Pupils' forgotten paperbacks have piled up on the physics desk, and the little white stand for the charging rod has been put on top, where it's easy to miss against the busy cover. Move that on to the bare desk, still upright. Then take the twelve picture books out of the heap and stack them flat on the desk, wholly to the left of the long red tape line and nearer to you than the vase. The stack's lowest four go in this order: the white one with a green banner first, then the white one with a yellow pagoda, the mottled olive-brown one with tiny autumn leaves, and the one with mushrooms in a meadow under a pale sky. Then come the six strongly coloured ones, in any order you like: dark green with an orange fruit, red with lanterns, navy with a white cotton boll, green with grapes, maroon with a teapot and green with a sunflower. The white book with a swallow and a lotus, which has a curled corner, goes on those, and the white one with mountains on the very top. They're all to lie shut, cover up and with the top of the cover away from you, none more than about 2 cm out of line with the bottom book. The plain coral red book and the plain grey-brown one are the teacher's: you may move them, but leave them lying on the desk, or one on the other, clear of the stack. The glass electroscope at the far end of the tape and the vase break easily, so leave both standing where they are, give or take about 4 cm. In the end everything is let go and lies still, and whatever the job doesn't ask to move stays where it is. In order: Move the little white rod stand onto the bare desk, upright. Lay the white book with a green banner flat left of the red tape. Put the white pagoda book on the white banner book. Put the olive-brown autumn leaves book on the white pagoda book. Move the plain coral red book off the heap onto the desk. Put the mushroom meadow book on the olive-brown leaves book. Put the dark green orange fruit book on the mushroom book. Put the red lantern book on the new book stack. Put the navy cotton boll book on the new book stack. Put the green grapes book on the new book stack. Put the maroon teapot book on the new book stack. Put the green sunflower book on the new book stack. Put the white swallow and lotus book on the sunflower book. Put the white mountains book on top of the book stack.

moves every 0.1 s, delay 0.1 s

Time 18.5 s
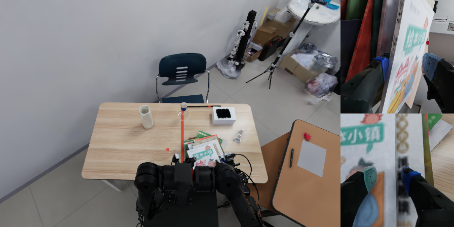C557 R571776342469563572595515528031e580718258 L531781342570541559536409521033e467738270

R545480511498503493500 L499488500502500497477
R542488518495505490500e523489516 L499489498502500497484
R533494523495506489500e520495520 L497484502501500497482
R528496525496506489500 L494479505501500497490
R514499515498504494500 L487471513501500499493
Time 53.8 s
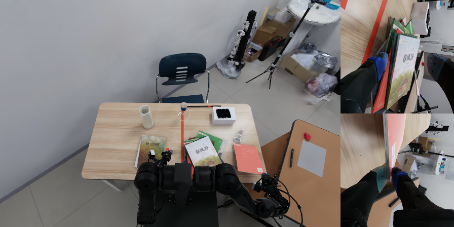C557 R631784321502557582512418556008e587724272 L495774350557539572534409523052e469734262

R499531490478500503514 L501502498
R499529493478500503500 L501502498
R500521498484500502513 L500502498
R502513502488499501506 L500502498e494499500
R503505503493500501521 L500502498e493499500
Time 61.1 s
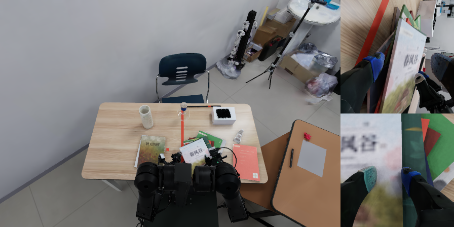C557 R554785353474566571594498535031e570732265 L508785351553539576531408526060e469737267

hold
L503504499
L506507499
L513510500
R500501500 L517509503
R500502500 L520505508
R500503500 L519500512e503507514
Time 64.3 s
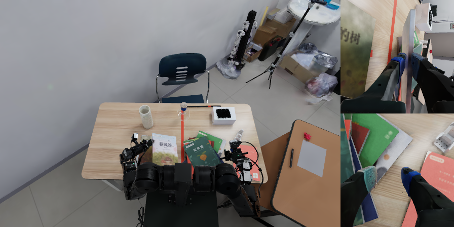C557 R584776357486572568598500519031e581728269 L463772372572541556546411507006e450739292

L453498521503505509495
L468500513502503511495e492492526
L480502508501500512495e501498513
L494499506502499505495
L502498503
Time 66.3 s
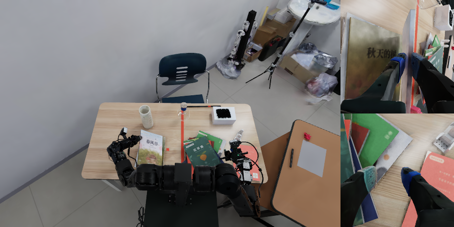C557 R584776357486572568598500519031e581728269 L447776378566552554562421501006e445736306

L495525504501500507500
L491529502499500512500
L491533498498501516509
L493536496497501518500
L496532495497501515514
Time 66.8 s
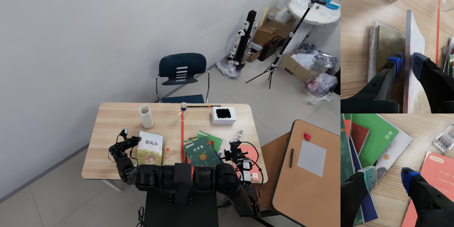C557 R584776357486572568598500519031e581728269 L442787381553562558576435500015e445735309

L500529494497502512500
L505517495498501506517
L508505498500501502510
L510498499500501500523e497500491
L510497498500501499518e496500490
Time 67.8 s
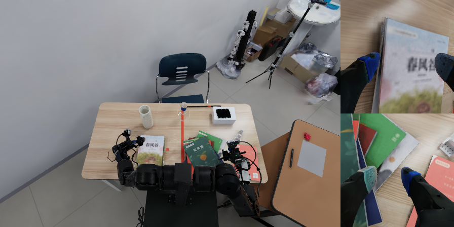C557 R577777358480570568596500528031e580729269 L443787380547568556583444500076e444735303

R467508503504490502500 L511485490499498497500e496500480
R468515502504492502500 L526488485499497493500e503504473
R475514500502494502500 L523496484498499494500
R488513499 L527501484498498493500
R496512501 L532502483498496491500
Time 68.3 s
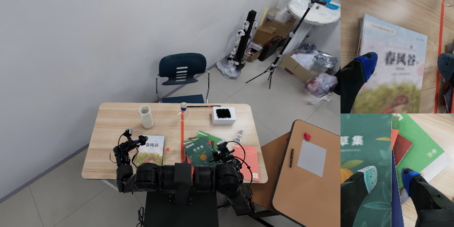C557 R565781360470566569592500540031e578731271 L450781376549566558578438505078e445736295

R497515500e502501506 L540502481499496489500
R497510500e503500504 L526504486499497493500
R498506499 L526502486499497493500
R498504500 L530500486499495492500e525508482
R497505499 L539501482499496489500e531508479
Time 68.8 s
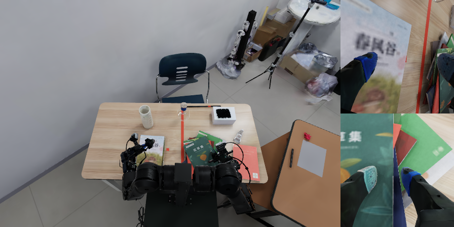C557 R564786360470566569592501540031e578732273 L462780370553560560570429509078e450739287

R497503499 L527502487498497492500
R494502498 L525502486498497493495
R490503496 L530500486499496492495
R487503494 L538501482498495489500
R490503493 L527502486498497493500
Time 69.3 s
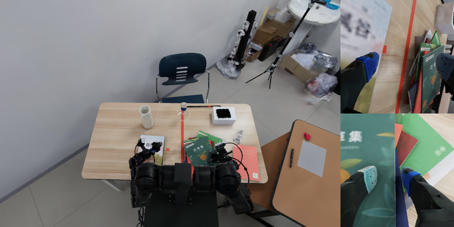C557 R562787360470565570592500539031e577732272 L478780363557552563557419515074e461741278

R490504492 L526501486499497493500
R488504492 L530500486499495492500
R484505490 L539501482498495489500
R487504491 L526501487498497492500e506494485
R489504491 L525501487498497493495e501493486
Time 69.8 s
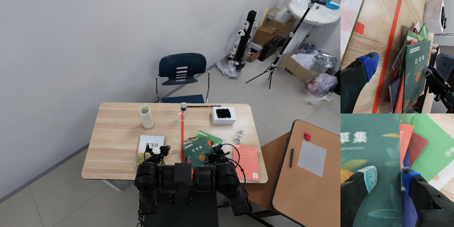C557 R558787358471565570592499539031e575733271 L492780357559546567545413520074e470739271

R488504491 L527501486499497494495
R486505490 L530501484498497492500
R488505490 L525500487499497493500e503494489
R490505491 L519504492499497495500e496496494
R492504492 L515508492499500497500
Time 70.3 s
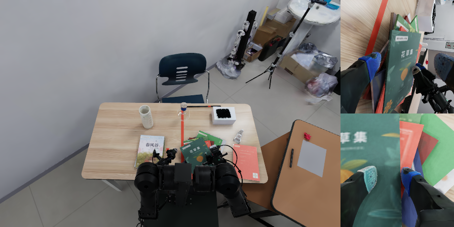C557 R555787357471564571592499539031e574733270 L503780353559540570535409522069e472737267

R492504493 L511510494499500498500
R494504493 L509508496499499498500
R494504493 L509506497499499497500e495500501
R494504493 L507503498e492500501
R495503494 L504505498
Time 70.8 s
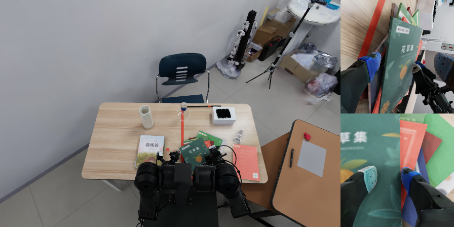C557 R554787357471564571592499539031e573733269 L507783350560539570531408525069e471737267

R496501494 L501507501
R497500494 L502506501
R498499495 L501503501
R499499497 Le494500502
R498499498 Le494500501
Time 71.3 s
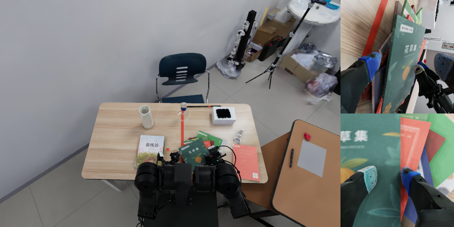C557 R554787355470566569592500540031e573732269 L508785351560539570531408524069e469738268

R499500498
R499500498
R499500498
R499500498
R499500498
R499500498
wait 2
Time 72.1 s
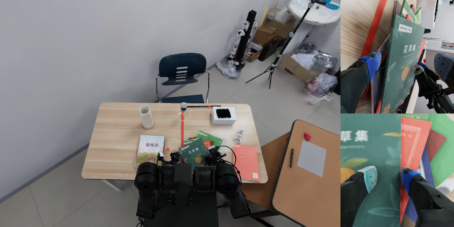C557 R553787355470566569592500540031e573732268 L508785351560539570532408524069e468738268

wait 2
L503504500
L505508500
L511511503
L515512506
R500501500 L518506510
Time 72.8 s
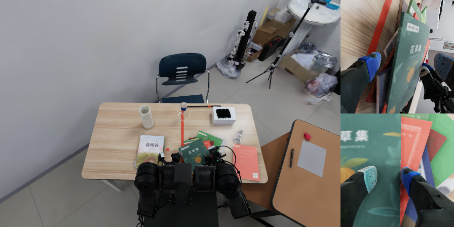C557 R553787355470566569592500540031e573732268 L510790351560540569532409525069e469739271

R500502500 L519501513
R500503500 L518497514e501506513
R500503501 L517498513e499505513
R500501501 L511497508501501500493
R500499500 L505497506501500500493
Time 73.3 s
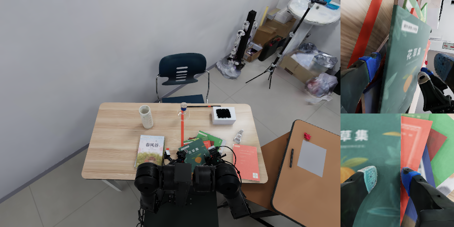C557 R553788355470566569592500540031e574732268 L518791356560540569532408524066e472741275

R510488501 L503494502502499499480
R521479501 L501492501502499498483
R538475501500502498500 L501490499501500498473e493499498
R546476500499503498500 L501489499502500498481e492499498
R550486499497509497500 L500490498502501498472
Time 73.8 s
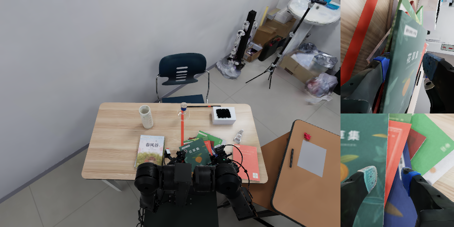C557 R566779354471567569592501538031e578728267 L518788357560537571530408523031e471741276

R549495498495514497500 L500491498502501498481
R539501497495515498500 L497484498502500498483
R533501498496514498500 L495479498501500498492
R519502498497508499500 L489469499501500499491
R508502499499503499500 L483462499500500500493
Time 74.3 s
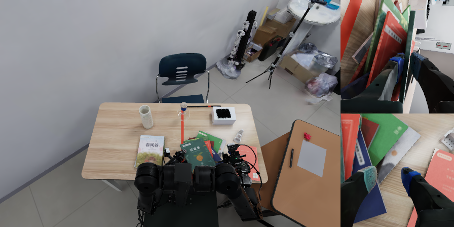C557 R582777353486571569598500520031e581725265 L517779357562535571528406521007e467740274

R502502500 L472465503501502501494
R502501500 L466472506502505501500
R502501500 L454484512503507503500e482499507
R502501500 L448492516503510504500e482502516
R502501500 L442496522503509504496
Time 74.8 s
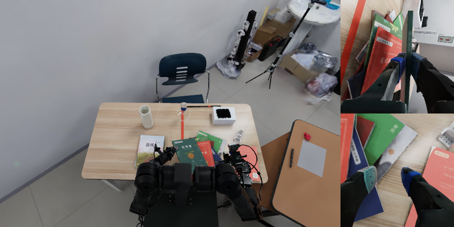C557 R582777353486571569598500519031e581725265 L499770360567538564533408520006e458739275

R502501500 L442495523503509505496
R502501500 L442494524504509505496
L443493524504509504496e491506543
L442494525503509504496
L442493526504508504496
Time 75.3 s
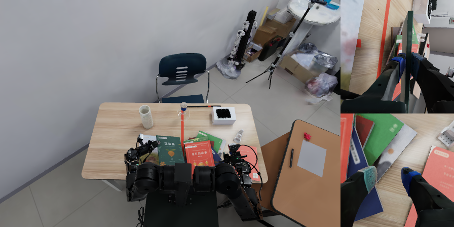C557 R583778353486572568598500519031e581725265 L472771369576542550543410511006e452739291

L444493524504508505496e478486551
L447494523503507506496
L461496518503504509496
L472498513502501513496
L487500506502501509496
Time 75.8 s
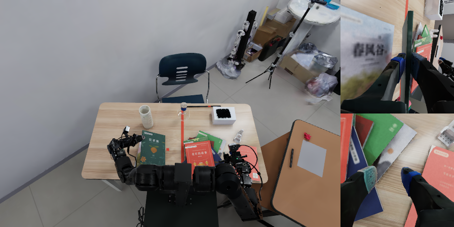C557 R583778353487572568598500519031e581725265 L451772377574552543557418502006e444734308

L495500502501500504496
L499499502
hold
hold
hold
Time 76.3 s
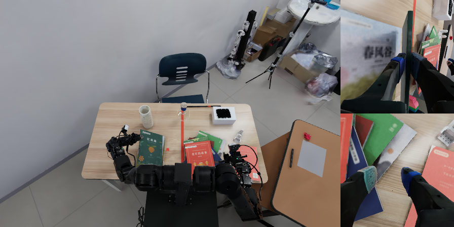C557 R583778353487572568598500519031e581725265 L449772377572554544559420502006e443733310

hold
L500503501501500500507
L499506501
L498515502500500502500
L498520504500499503500
L494524503500499508500
L491528501499500513500
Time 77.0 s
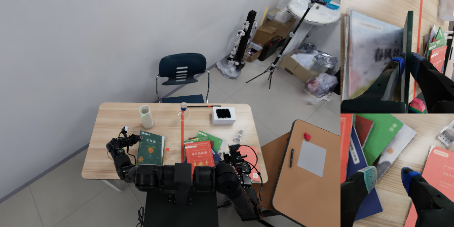C557 R583778353487572568598500519031e581725265 L447779379568557546564423502008e443732311

L491533498498501517514
L492537496497502519500
L498531496498502515509
L501524497499501511500
L505515496498501506518
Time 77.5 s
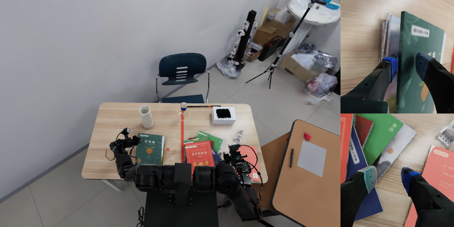C557 R583778353487572568598500519031e581725265 L441791380549573547582443502025e443733312

L509507495498502502516
L510499497499502500527
L509497498499501499519
R498500499 L504493498500501499527
R496500499 L499490498500501499517e492496494
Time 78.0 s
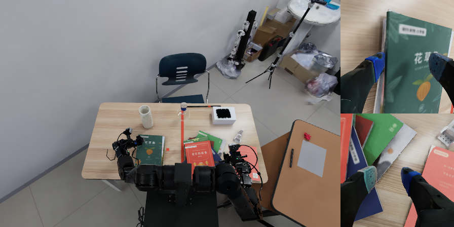C557 R583778353487572568598500519031e580725265 L443791379548575545584445502060e444734310

R482501496503502501500 L497482497500501500519e489495489
R468504491506504502500 L496475495499501501511
R468504491505502503500 L498481495500501501507
R471505493504503503500 L510490492500499498500
R469506494506504502500 L523495488499497494500
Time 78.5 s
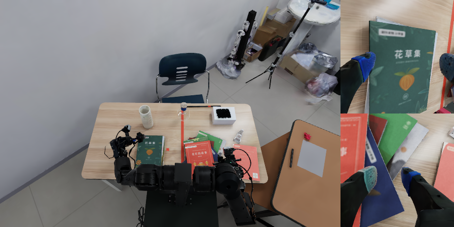C557 R575779351492567574599499511031e573727261 L444781379549574547582443503083e441733304

R462509491505503503500 L528495487500498493500
R475512495503501502500 L533500485499497493500
R485514500 L537502485499496492500
R491518500501501501500 L541503484500496490500e526515478
R492511501 L527504488500498493500e521512486
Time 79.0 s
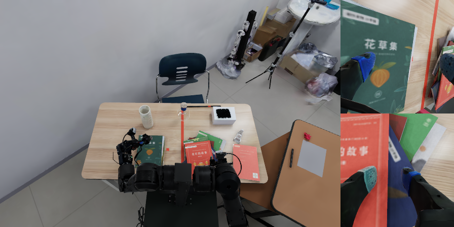C557 R563786349492562578600501509031e566729259 L459778374555566551574433508083e446737295

R495507501 L527504489500497494500
R498505503 L532502488500496493500
R498507502 L540501486500496490500
R497504502 L526503488499498493500
R494502501 L526503489500497494500
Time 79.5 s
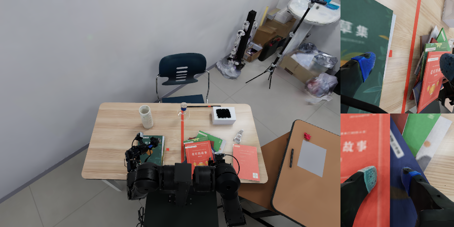C557 R563789349493562578600502508031e565730260 L473779369559559554565425511083e456741287

R490501500 L532501489500496493500
R488502499 L541501485500496491500
R491501500 L528502489500497494500
R489502500 L527502488499497493500
R487502499 L531501488500496492500
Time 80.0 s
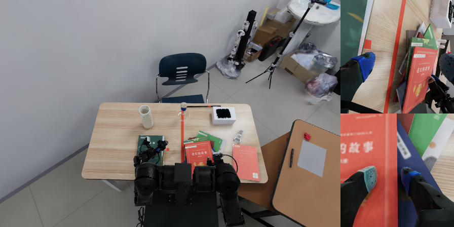C557 R560789349493561579600501508031e564731260 L485778365561552560556418515083e464742280

R484502498 L540501486500496491500
R488502498 L528502489499497494500
R487502498 L526502490499498494500e502496488
R487502498 L526503491500497494500e498495489
R485503498 L528504487500499494500
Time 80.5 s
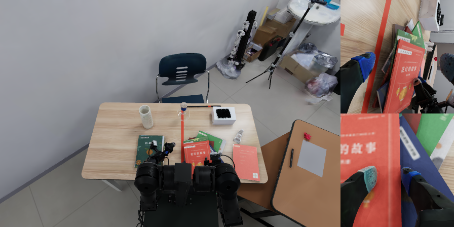C557 R556789349494561579600501507031e562731260 L500778361563544564545412517083e470741275

R487503498 L521504490500498495500
R490502498 L514503494499499497500
R493502498 L510507496499499498500e492499500
R493502498 L508509498e488500502
R493502498 L507513496
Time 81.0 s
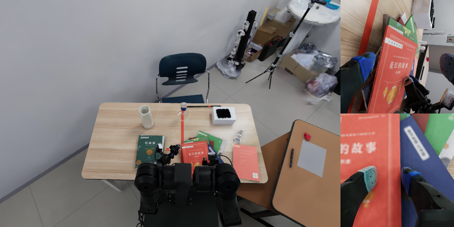C557 R554790349494561579600501507031e561732260 L506780358563541566539410519083e470740273

R493502498 L505510498
R494502498e505499501 L505507500500500499500
R493502498e505499501 L505506500
R497499498 L505506501e495501504
R500496498 L504505502e493502505
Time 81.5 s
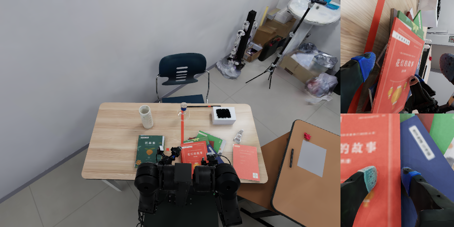C557 R552790349493561579600501508031e561732260 L508784358563541566538410520083e469740274

R500496499 L502504500
R501498499
hold
hold
hold
hold
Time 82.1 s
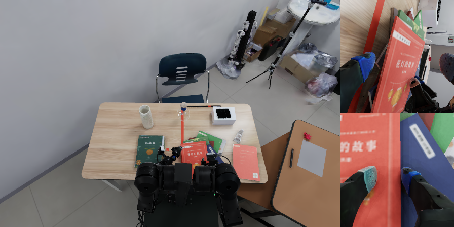C557 R552790348492562578600502508031e562731260 L508785358563541566538410520083e468741275

hold
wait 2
L502504499
L505508498
R500500500 L510511497500501500500
L515512498
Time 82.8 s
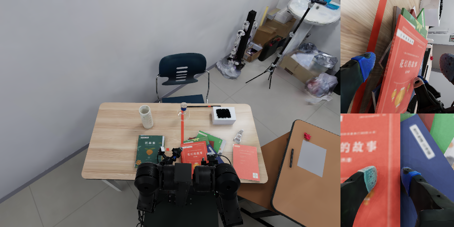C557 R552789348492562578600502509031e562731260 L509788357563542565540410519083e468741276

R500502500 L519507503
R500503500 L520503507e503504512
R500503500 L520498510e501504513
R499502500 L518499509
R500501500 L511499507500501500493
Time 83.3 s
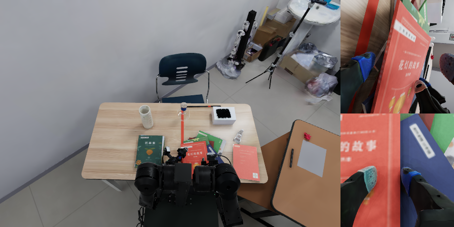C557 R552790348492562578600502509031e562731260 L517790359564541565539410518083e470743279

R501499501 L508497505500500499493
R510489501 L504495502501500498479
R521479500 L502495500501500497483e495500501
R537474501500499499500 L501494499501500497473e493500500
R545476502 L500494499501500497481
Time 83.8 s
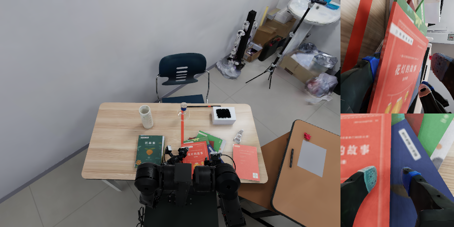C557 R560784348491563577600503509031e567728259 L519789359565540565538409518054e470743281

R554484507497498497500 L499492500502500497472
R554493510495496497500 L499492500502500497481
R557498514494496497500 L498492500501500497473
R559501515493496497500 L499492498501500497482
R551500514495497497500 L496485498501500497481
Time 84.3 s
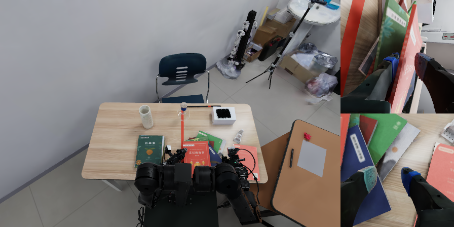C557 R586780352486569571599502517031e581724264 L519786360567535566534407515011e468743280

R544500512496498497500 L492478499501500498490
R524502506497499499500 L485468500500499499493
R511501503 L480463499500499500495
L471467502501501501500
L463474506503502500500e490496495
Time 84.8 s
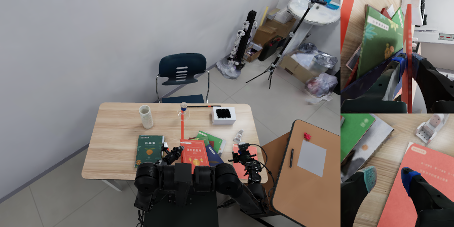C557 R597779354487572568598500519031e588722270 L512772361568534565532407515005e463741277

Re505495502 L450488511503502502500e490498502
Re506494502 L445495513503502502497
L442499514503502503497
R500502498 L440499517504502504497
R500502499 L441497518504503504497
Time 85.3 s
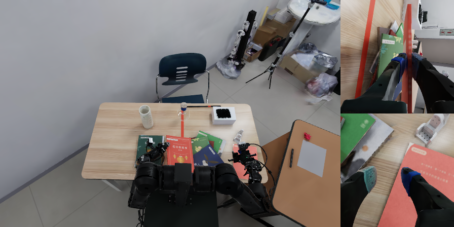C557 R597779355487572568598500519031e589721271 L487770366570535562538408509005e456740281

L441496519504502502497
L441494520505502502497e496505537
L441494520505501502497
L447495519505501504497
Re505495501 L451497516504501507497
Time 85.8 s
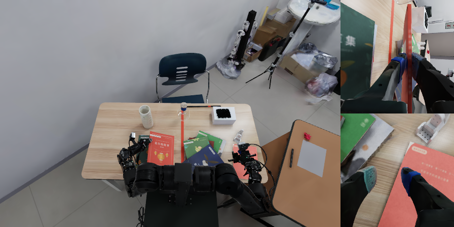C557 R597780355487572568598500519031e589720271 L460771373572536560544410502005e452740294

Re505494501 L465499511503500510497e491494522
L477501507502499512497e498498511
R500501498 L492499505502499506497
L500498503
L502497503
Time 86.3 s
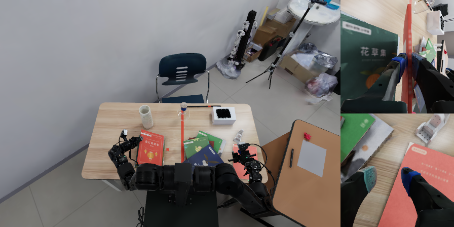C557 R597780355487572568598500519031e590719271 L449773376566545560556417500005e448738301

L502497503
L501497502
L501497502
L502497502
L502497502
L502497502
L501498502
L501498502
L501498501
L502498501
L502499501
L502499501
hold
L501503501501499498507
L501506502
L499515502500499501500
L497519504500499503500
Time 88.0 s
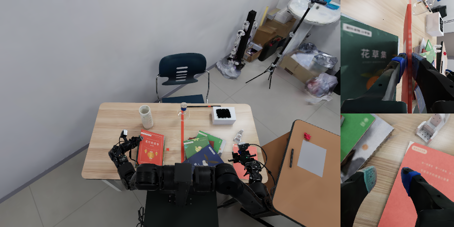C557 R597780354487572568598500519031e591719271 L449775377565544561557418499005e448738302

L495524502500500509500
L491527502500500515500
L490530499499500520514
L491532497498500522500
L497526497499501517509
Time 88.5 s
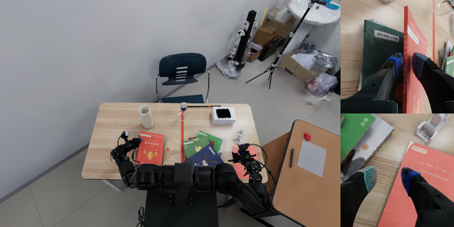C557 R597780354487572568598500519031e591719271 L444787379550559563576435499019e449738304

L501521497499501513500
L504512497499501507519
L507504497499501502517e495498491
L507499497499501500527e493497490
L504497495499501501518
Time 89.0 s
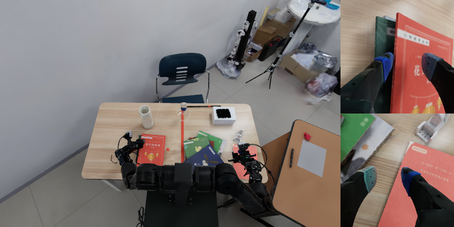C557 R597780354487572568598500519031e591719271 L446791379545563563582443498045e449739301

L497494496499500502527
L494491496499501501518
R497501499 L493481495499500500520
R494501499500498501500e503496500 L493473494499499500512e487493485
R480502496501493502505e503496499 L508478486498499497510e492495476
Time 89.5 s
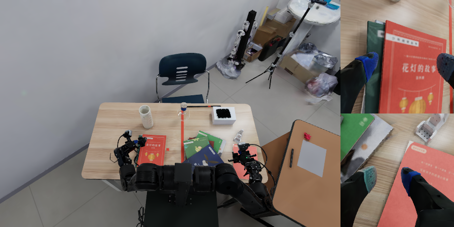C557 R596780354486572568598501519031e591719271 L445781379545562565581442499081e447738297

R468503494501489503505 L519489476496499495500
R470503494500490503500 L521499476496500495500
R470503495501490503507 L523503476496499494500
R466504494501489504507 L527504475496497492500
R461506493501488505500 L533505472496497490500
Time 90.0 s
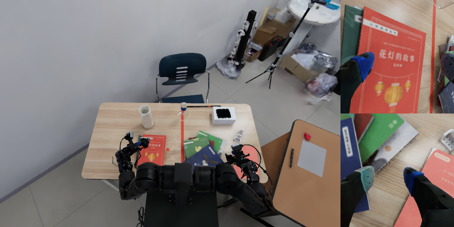C557 R582781352471570565593505535040e591718271 L455777370549560563576435503085e448738286

R475503496501493503500 L522506480496498494500
R482506499501496502500 L521505480497498494500
R483512500501496501500e499505506 L525502478497497493500
R481517499501496502500e498508508 L531504473496497490500e527501476
R490512499 L521504481497498493500e522502485
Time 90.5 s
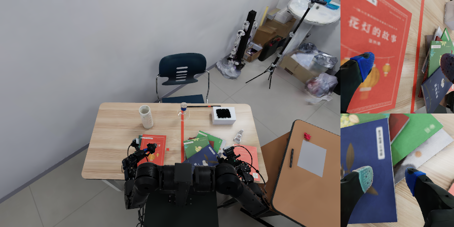C557 R571786351462568563589508545041e590721271 L467778360554556563567426509085e455738276

R497508501 L521504481496498494500
R498507502 L525502478497497493500
R497509501 L531503473496497491500
R498505502 L522504480496498493500
R495503500 L522503481496498493500
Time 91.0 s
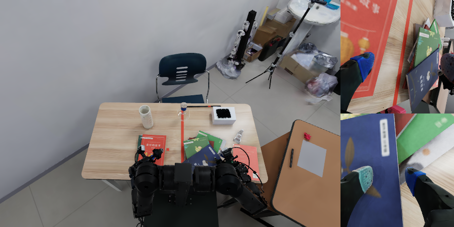C557 R570789351461568563589508545041e589722273 L478779351558552563557419514085e465737268

R492502498 L526502478497497493500
R489502496e500499499 L533503473496497491500
R492501497e502498500 L522503480496498493500e501488483
R491501496 L521503481496498493505e496487484
R490501496 L525503476497499494505
